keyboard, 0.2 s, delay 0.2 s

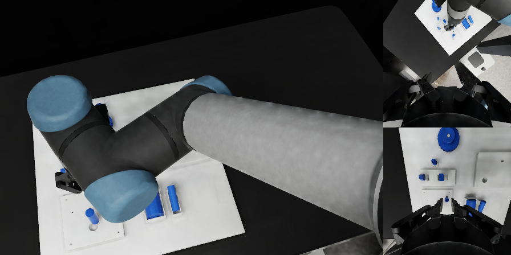R -162 685 272, 0 100 0, 97 0 25, 24. L -285 433 96, -2 100 0, 90 2 -44, 85. Camera 757, 1 86 51, 100 -1 0

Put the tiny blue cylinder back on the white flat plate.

R> f10 x1
